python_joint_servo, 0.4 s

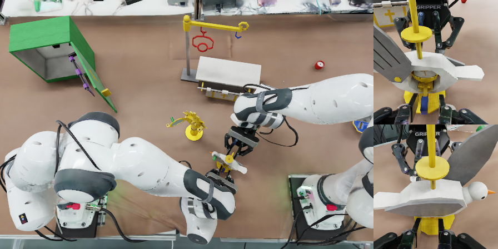R joints 55 15 -8 -144 61 127 -155, 153 -150 43, -61 35 -71, 49 87 0, 26. L joints -66 41 -31 -114 99 118 -141, 82 -118 32, 70 -38 -60, -48 -88 -1, 32. Camera -38 26 1051, 32 2 -95, 0 -100 -2
right.servo_j([0.959, 0.262, -0.133, -2.516, 1.058, 2.219, -2.707])
right.gripper.move(0.026)
left.servo_j([-1.151, 0.724, -0.549, -1.995, 1.734, 2.065, -2.455])
left.gripper.move(0.032)

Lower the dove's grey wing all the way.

left.servo_j([-1.151, 0.649, -0.591, -2.067, 1.667, 2.041, -2.456])
